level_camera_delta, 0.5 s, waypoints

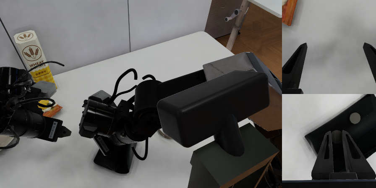R -80 493 299, -38 83 40, 74 2 67, 18. L -229 482 311, 12 88 45, 97 0 -26, 85. Camera 565, 0 74 67, 100 0 0

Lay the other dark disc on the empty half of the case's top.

R499528500501500500496 L500500500500500500499
